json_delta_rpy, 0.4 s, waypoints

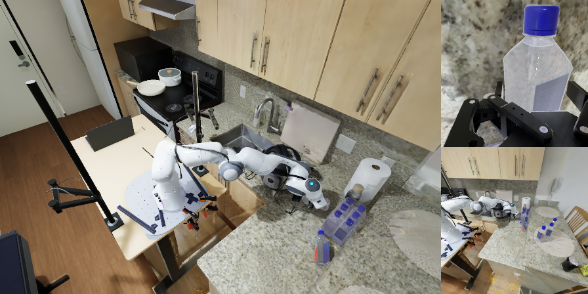R 666 -553 180, 48 3 -87, 82 35 46, 88. Camera -324 -783 1353, 50 56 -66, 74 -67 0

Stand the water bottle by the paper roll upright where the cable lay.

{"arm": {"position": {"x": -0.7, "y": 1.8, "z": -1.2}, "rotation": {"roll": 0.6, "pitch": 0.1, "yaw": 0.5}, "grip": 0.95}}
